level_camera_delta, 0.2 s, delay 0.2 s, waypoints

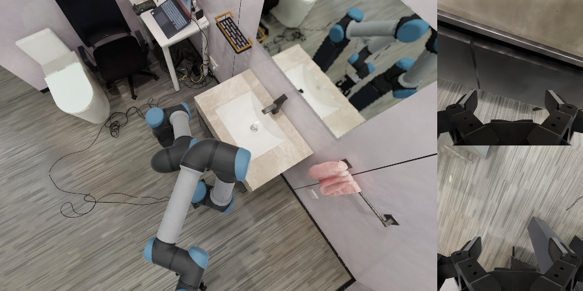R -116 1044 -292, 0 100 -1, -81 1 58, 85. L -20 1478 319, 54 78 33, 69 -19 -70, 85. Camera 1848, 0 96 30, 100 0 0

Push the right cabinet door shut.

R500500500500499500501 L498498500500500500501
